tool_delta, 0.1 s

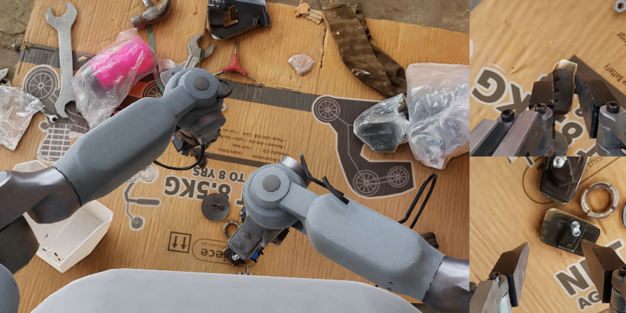R 52 1145 172, -3 100 -1, -78 -1 63, 46. L -76 1157 337, -4 100 -1, 87 4 49, 18. Camera 1211, 0 96 27, 100 0 0

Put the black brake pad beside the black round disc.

R469442497500500540501 L442517487499500516482
